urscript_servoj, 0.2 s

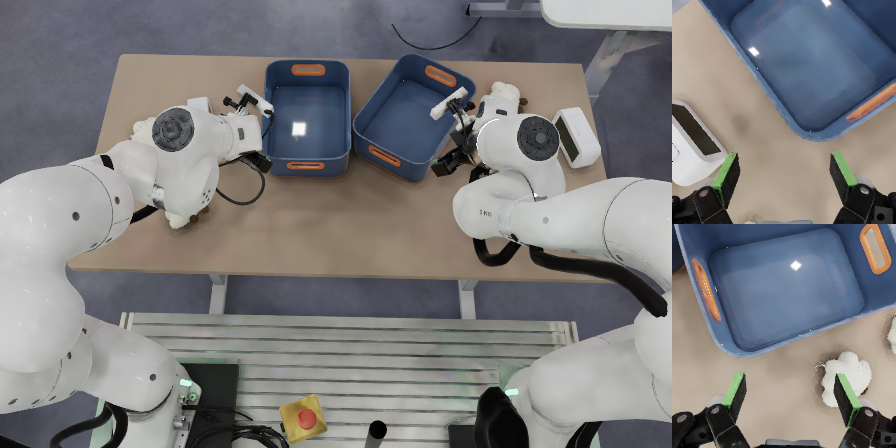R joints 18 -16 3 -157 1 172 -18, 476 -213 119, 49 19 -85, 61 -77 18, 82. L joints -20 -16 -1 -158 0 171 16, 474 225 106, 48 -18 -86, -54 -83 -13, 82. Camera -193 26 1118, 44 1 -90, 3 -100 0
servoj([0.3182, -0.2707, 0.0589, -2.7378, 0.0211, 3.0038, -0.3057]) # right
rq_move(0) # right
servoj([-0.3567, -0.2850, -0.0222, -2.7504, -0.0020, 2.9921, 0.2781]) # left
rq_move(0) # left

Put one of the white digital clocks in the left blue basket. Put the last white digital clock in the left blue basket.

servoj([0.3237, -0.2704, 0.0466, -2.7367, 0.0264, 3.0020, -0.3174]) # right
servoj([-0.3486, -0.2892, -0.0274, -2.7454, 0.0032, 2.9819, 0.2682]) # left
